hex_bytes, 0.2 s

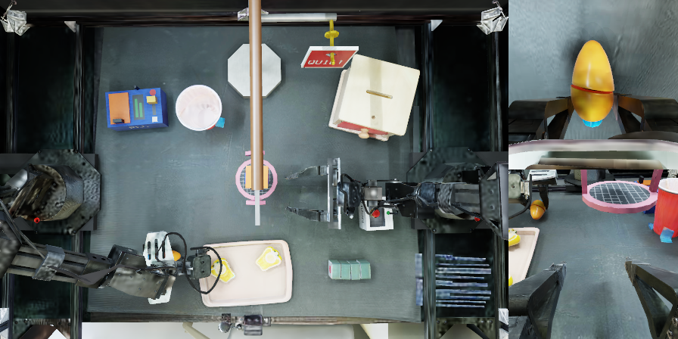R 80 764 -23, -98 18 0, 0 -1 100, 59. L -240 841 -181, -25 97 -1, 4 0 -100, 33. Camera 861, 0 100 4, 100 0 0

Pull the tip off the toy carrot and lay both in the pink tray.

80080080080080080001480B8048048037F8801FDA
